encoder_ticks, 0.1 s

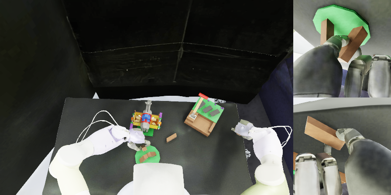R joints 98 -61 -52 46 -124 -34 31, 474 -563 63, 17 -34 -92, -80 -60 7, 23, tips -39 -88 193, -37 -118 193, -18 -81 94, 4 -77 91, 19 -89 78. L joints 90 -31 -35 78 -99 -14 29, 397 41 55, -24 -22 -95, 51 -86 7, 21, tips -41 86 192, -40 117 193, -19 77 97, 5 76 97, 19 85 80. Camera 75 38 1285, 47 -2 -88, -2 -100 1
3166,1357,1451,2577,641,1656,2399,23,-39,-88,193,-37,-118,193,-18,-81,94,4,-77,91,19,-89,78,3070,1699,1644,2941,918,1885,2373,21,-41,86,192,-40,117,193,-19,77,97,5,76,97,19,85,80

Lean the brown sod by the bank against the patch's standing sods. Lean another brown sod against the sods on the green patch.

3166,1357,1451,2577,641,1656,2399,3,-39,-87,193,-37,-118,193,-18,-81,94,4,-77,91,19,-89,78,3065,1704,1651,2934,920,1890,2384,5,-41,86,193,-40,117,193,-19,77,97,5,76,97,19,85,80
